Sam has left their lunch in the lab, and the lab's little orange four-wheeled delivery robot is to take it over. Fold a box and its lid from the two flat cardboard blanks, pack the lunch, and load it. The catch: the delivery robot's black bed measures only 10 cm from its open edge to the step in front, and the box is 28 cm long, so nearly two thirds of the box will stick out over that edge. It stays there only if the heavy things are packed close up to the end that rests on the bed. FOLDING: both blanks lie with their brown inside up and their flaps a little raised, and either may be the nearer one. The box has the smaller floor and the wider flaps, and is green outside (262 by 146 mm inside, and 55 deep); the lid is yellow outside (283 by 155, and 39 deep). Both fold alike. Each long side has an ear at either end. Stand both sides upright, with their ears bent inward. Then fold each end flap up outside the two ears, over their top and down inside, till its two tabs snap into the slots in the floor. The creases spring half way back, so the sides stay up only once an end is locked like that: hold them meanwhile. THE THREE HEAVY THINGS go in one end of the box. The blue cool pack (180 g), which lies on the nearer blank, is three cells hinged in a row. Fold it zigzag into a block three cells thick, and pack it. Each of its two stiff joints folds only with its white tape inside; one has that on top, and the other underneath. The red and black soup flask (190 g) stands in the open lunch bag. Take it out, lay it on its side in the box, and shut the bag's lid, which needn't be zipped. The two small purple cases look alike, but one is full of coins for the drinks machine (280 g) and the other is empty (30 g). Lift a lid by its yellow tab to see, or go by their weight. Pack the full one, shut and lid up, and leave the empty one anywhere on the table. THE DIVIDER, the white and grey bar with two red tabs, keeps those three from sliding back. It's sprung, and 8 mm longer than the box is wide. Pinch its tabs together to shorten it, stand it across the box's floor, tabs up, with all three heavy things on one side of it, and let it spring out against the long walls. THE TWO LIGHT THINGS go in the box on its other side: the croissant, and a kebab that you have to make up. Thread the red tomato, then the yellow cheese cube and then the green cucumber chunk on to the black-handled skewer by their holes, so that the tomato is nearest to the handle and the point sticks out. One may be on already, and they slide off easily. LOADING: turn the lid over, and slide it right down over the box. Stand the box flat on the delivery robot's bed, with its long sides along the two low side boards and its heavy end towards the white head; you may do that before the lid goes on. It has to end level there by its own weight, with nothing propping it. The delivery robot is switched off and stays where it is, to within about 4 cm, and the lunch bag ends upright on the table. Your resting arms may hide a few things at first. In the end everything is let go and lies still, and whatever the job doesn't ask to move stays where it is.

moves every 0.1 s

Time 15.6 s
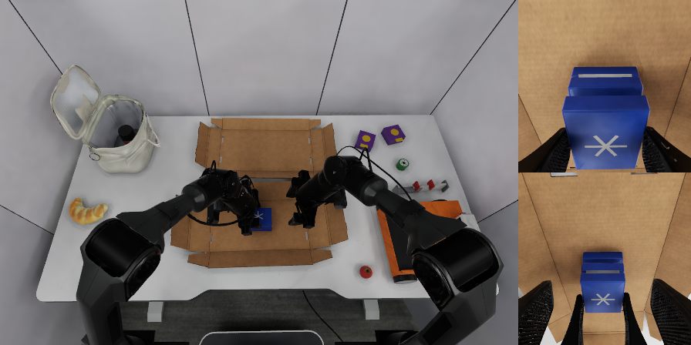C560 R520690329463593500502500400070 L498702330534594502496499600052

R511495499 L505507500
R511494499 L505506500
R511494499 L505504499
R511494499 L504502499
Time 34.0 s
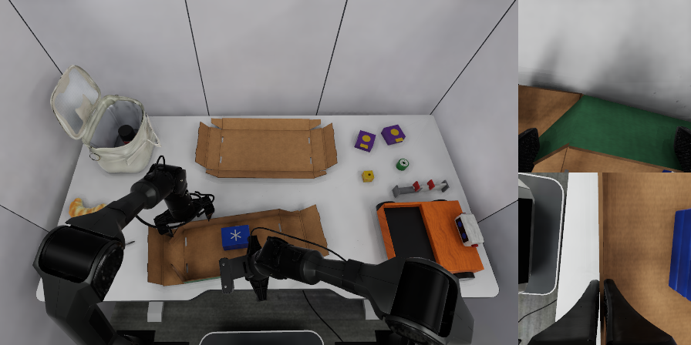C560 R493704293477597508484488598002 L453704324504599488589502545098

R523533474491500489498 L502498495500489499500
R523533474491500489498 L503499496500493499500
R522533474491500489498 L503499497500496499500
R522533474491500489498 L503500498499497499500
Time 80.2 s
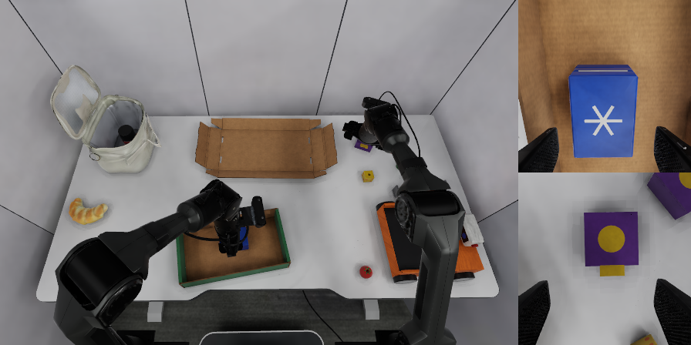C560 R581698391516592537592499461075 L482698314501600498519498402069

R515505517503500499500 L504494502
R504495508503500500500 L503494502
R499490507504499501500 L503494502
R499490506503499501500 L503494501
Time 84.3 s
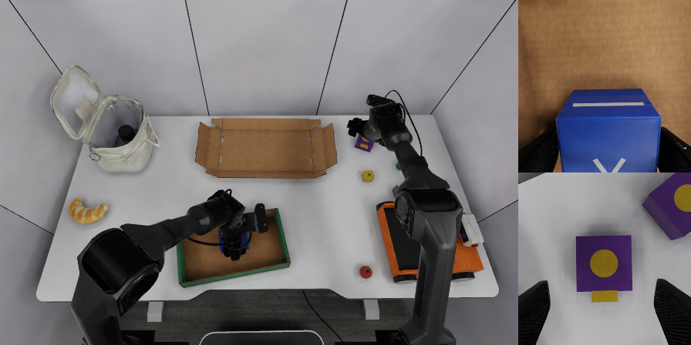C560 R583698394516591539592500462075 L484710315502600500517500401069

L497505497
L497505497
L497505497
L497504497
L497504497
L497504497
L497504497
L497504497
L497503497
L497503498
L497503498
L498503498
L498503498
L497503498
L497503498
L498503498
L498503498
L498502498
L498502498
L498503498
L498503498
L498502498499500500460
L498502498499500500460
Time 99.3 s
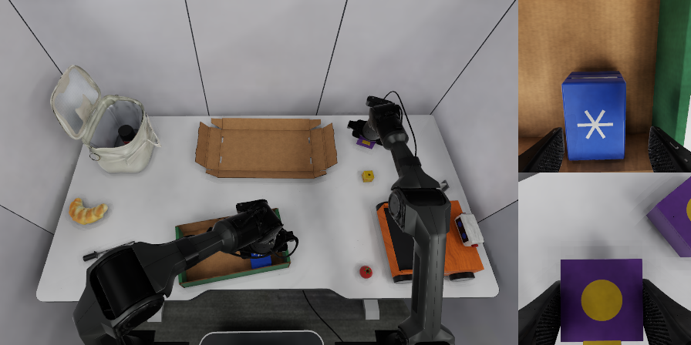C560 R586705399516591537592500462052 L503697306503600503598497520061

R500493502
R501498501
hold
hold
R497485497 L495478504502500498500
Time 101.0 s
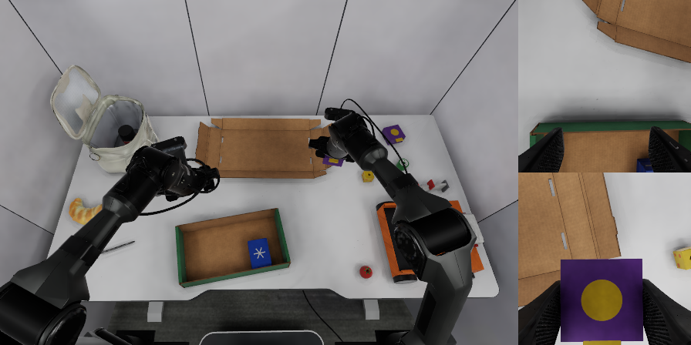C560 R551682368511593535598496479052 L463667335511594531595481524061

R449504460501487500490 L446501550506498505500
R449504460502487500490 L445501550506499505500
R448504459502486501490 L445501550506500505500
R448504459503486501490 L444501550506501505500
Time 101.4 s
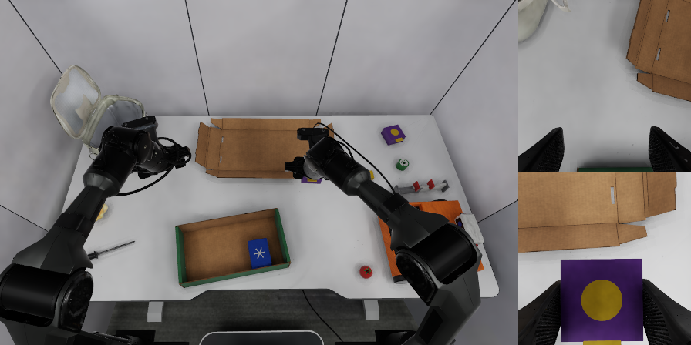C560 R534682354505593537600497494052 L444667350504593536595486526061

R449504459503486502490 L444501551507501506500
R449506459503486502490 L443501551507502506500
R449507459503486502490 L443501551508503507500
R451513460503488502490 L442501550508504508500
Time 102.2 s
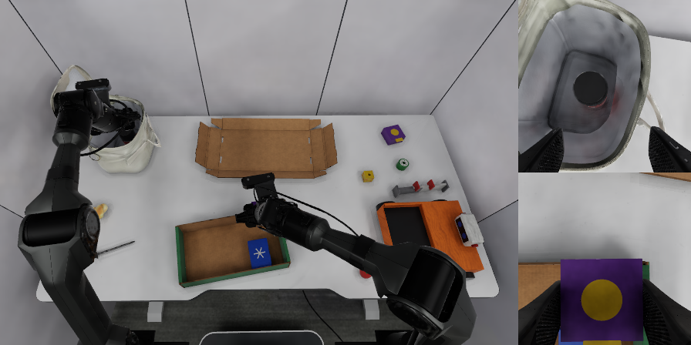C560 R501688327490590542598502519052 L405669382492589545598498520061

R488524488 L482512512497502501500
R499513497 L494506502
R502509501 L500502502
R502509500 L500502502
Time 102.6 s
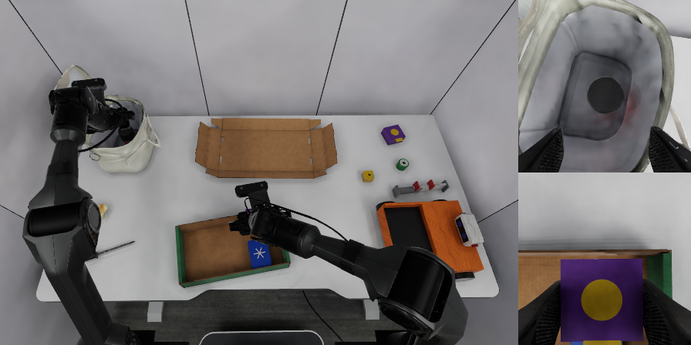C560 R498691324490590541598502520052 L402671383492590543598500520061

R502509500 L500502502
R502509500 L500502502
R502509500 L500502502
R502509500 L500502502
R502508500 L500502502
R502506500 L500503502
R501504500 L500503501
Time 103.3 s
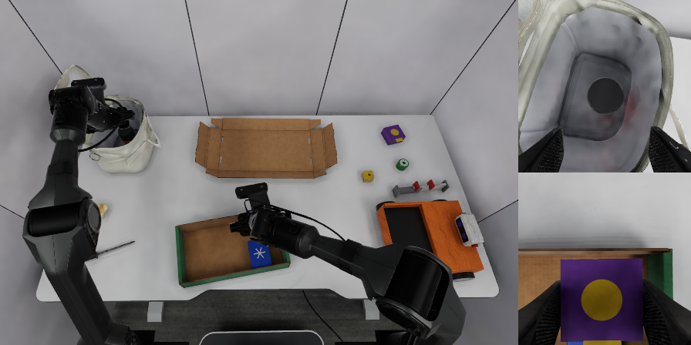C560 R499692324491591541598501520052 L402670383492590543598499520061

R501502500 L500503501
L500503502
L500503502
L500503501
L500503501
L500503502
L500504502
L500503501
L500503501
L500504502
L500504502
L500503501
L500503501
R499512501 L500504502
R499523501 L500504502
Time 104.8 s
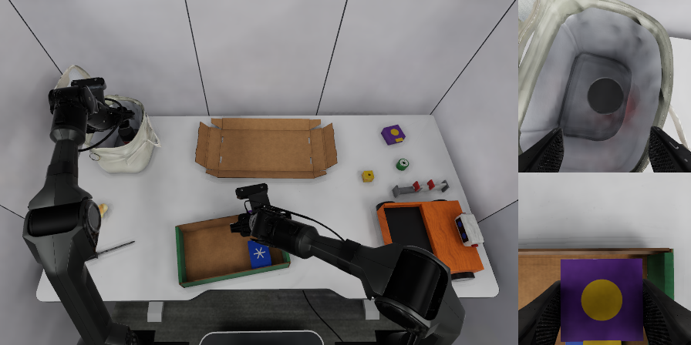C560 R499694324491591541598501520052 L402670383492590543598499520061

R499520500 L500503501
R500521500 L500503501
R500518500 L500504501
R499516501 L500503502
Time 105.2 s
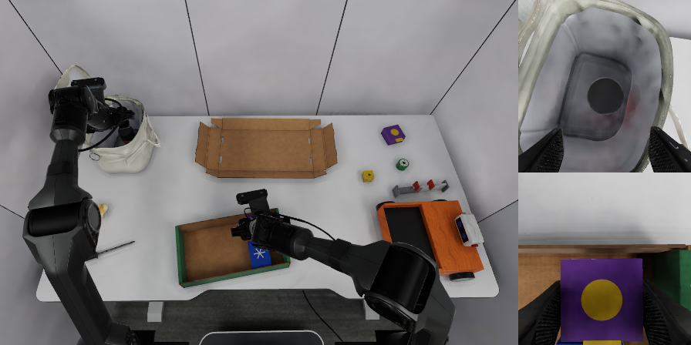C560 R499702324491591541598500520052 L402670383492590543598499520061

R499515500 L500504502
R499513500 L500503501
R500511500 L500503501
R500510500 L500504502
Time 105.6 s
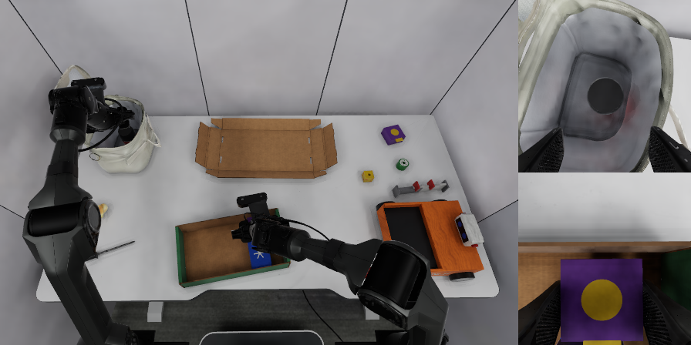C560 R499706324491591541598501520052 L402670383492590543598499520061

R500508500 L500504502
R500508500 L500503501
R500508500 L500503501
R501508500 L500504502
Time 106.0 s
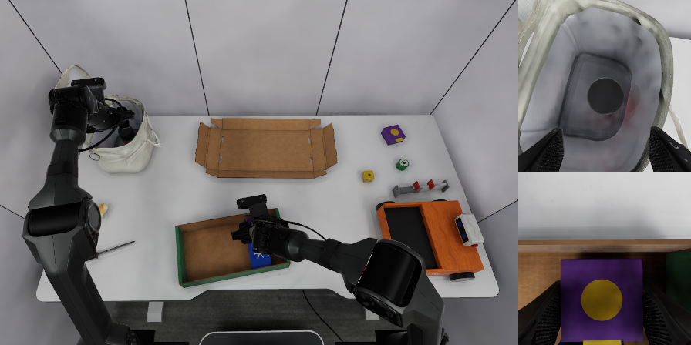C560 R499709325491591541598501520052 L402670383492590543598499520061

R501505500 L500504502
R501502499 L500503501
L500503501
L500504502
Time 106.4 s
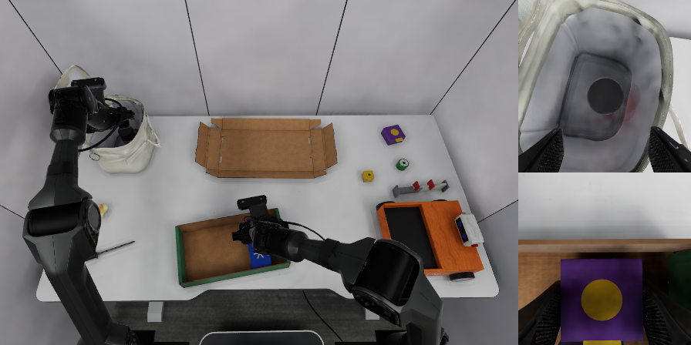C560 R499709325491591541598501520052 L402670383492590543598499520061

L500504502
L500503501
L500503501
L500504502
L500504502
L500504501
L500503501
L500504502
L500504502
L500504501
L500503501
L500503502
L500504502
L500504501
L500503501
L500503501
L500504501
L500504502
L500504502
L500504501
L500504501
R500500500500499499514 L498514507500501499494
R500500500500499500510 L497525513501501499494
R501495499500500500508 L496532517
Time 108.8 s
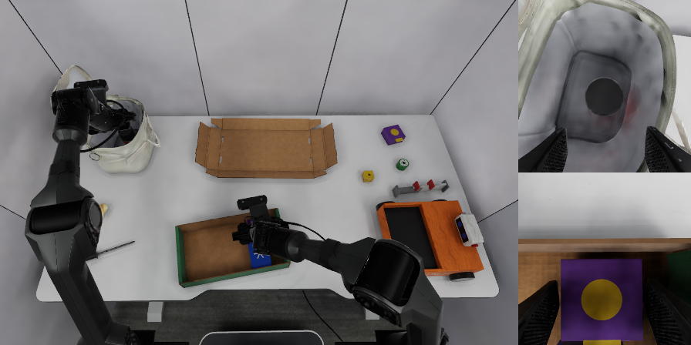C560 R499709325491591542598501520061 L402674385492590543598499519056

R501491498 L496534520503500500500
R501478495 L496533519
R502469492 L496531519
R507459492 L496532517
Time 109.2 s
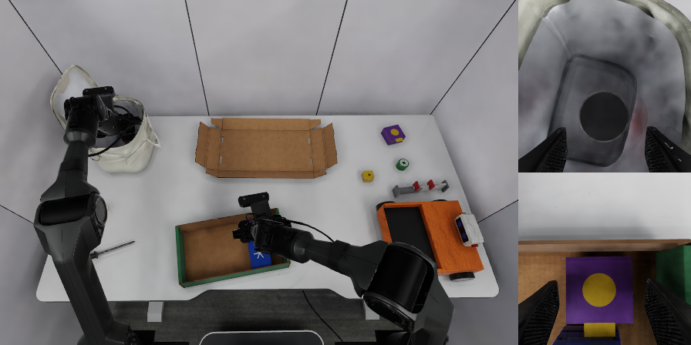C560 R500702324490590542598501519061 L401685389492590543598499519056

R510453494 L495531518
R528464502497499495500 L496519514
R544477508495499492500 L498511509
R558491514493500490500 L499508505
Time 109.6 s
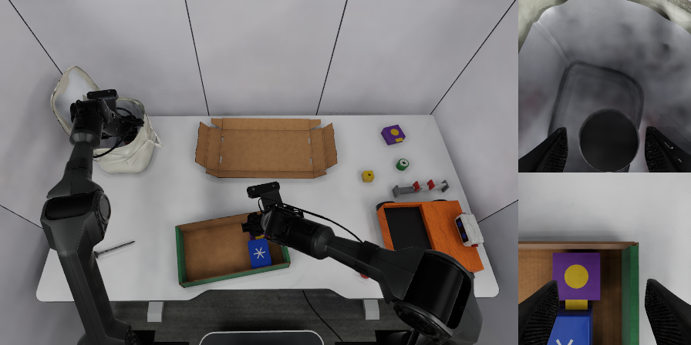C560 R509690325494591541598498520061 L400689393492589544598499520056

R566499515491500489500 L500507503
R568503514490501489500 L500506503
R568504513489501491500 L500506503
R567503513489502493500 L500506503
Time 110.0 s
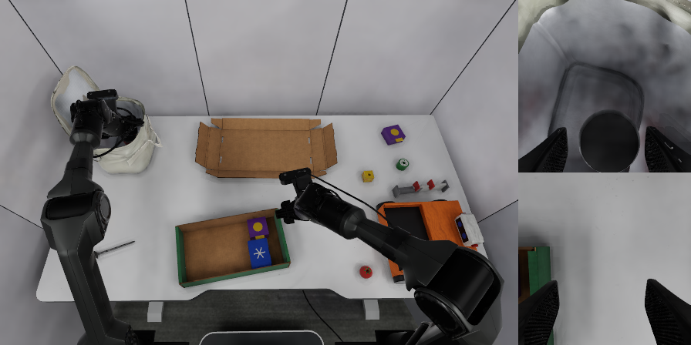C560 R531689331505595532598489519061 L400689393492589544598499520056

R566503513489503494500 L500507503
R566503513489503496500 L500506503
R565503513489504497500 L500506503
R565502513490504499500 L500506503
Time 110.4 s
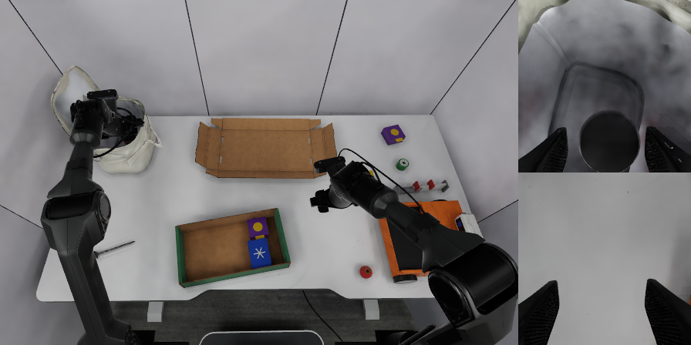C560 R553690336511597521598485515061 L400689393492589544598499520056

R564501514491504501500 L500506503
R563500516492504502500 L500506503
R562501517492503503500 L500506502
R562503517493503504500 L500505501
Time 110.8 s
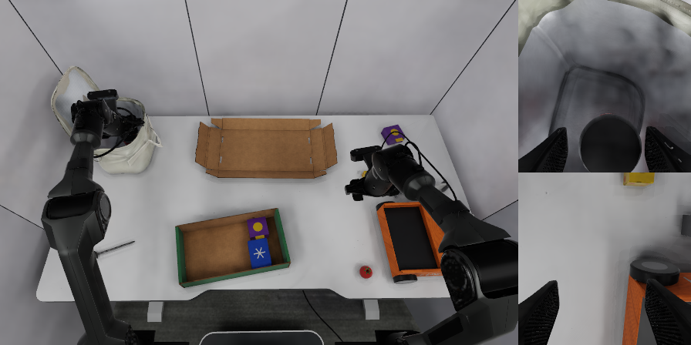C560 R575689342511598513599487510061 L400690393492589545598499520056

R562504517493502505500 L500504500
R562504517495501506500 L500504499
R562504518497500506500 L500504499
R562504518499499506500 L500504499
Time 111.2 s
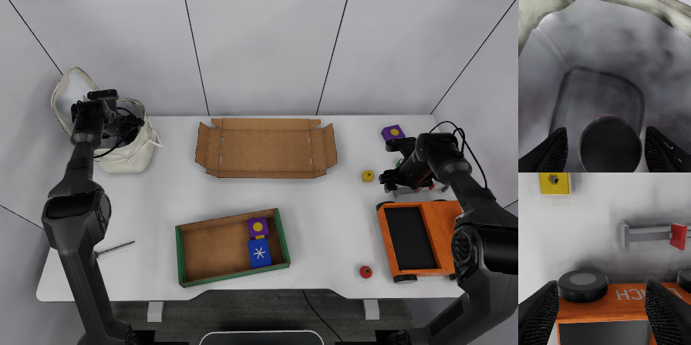C560 R597690348507599509599492508061 L400690394492589546598499520056

R562504518500498506500 L500504499
R562504518501496506500 L500503499
R562503518502495506500 L500503499
R540503512502495505500 L500503499
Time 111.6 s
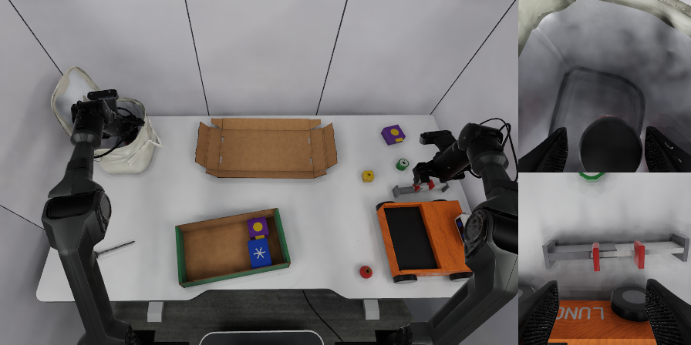C560 R618690353502599510599497510061 L400690394492589546598499520056

R518503507501497503500 L500503499
R502503503500498502500 L500503499
R496503504 L500503498
R496503504 L500502498
R496503504 L500502499
R496503504 L500503499
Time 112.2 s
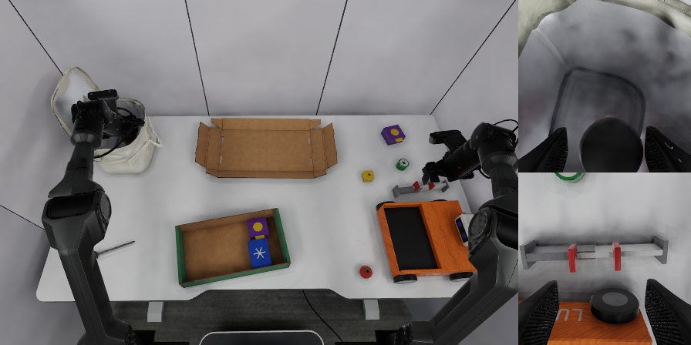C560 R622691354501599511599497510061 L400690394492589546598499520056

R496503504 L500502498
R497502503 L500502498
R498501501 L500502499
L500502499
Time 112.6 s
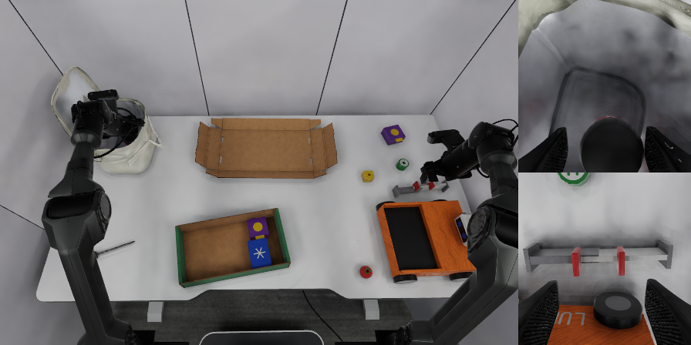C560 R621691355500599511599499512061 L400690394492589545598499520056

L500502499
L500502498
L500501498
L500501499
L500502499
L500502498
L500501498
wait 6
L500501499499500500495
L500500500500501500495
L500499500500500500492
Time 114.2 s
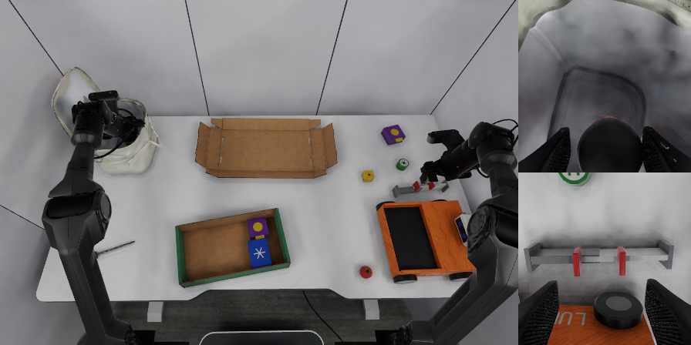C560 R621691355500599511599499512061 L400691394493589545598498519050

L499499500500500500492
L499499500500500501492
L499499500500500501492
L499499500500500501495
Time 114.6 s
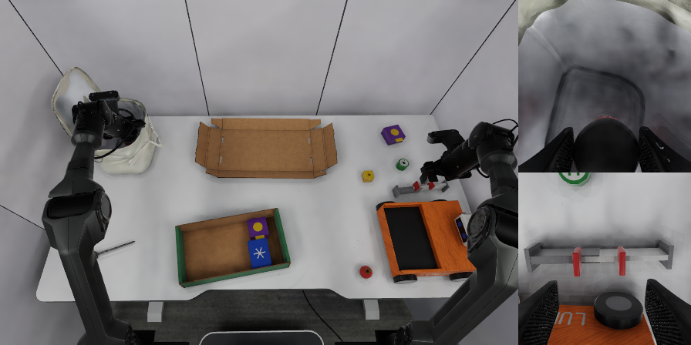C560 R621691355500599511599499512061 L400691394493589545598498519046

L498499500500500501495
L498499500500500501506
L498499500
L498499500
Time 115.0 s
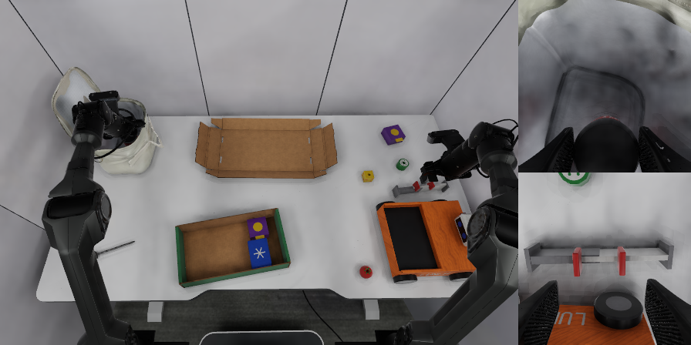C560 R621691355500599511599499512061 L400691394493589545598498519046

L498499500
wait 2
L499483499502500500500
L499467499504500501500
L500450497506500501500
L501433497509500502500
L501416497514500502500
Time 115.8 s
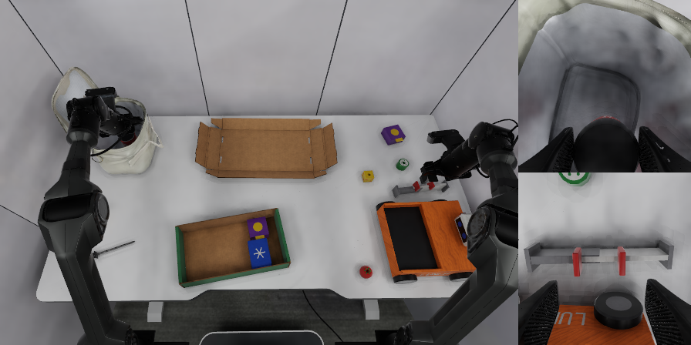C560 R621691355500599511599499512061 L401683391493589545598498518046

L501407496516499503500
L501405494516499503500
L501406493515500503500
L502424493512499502500
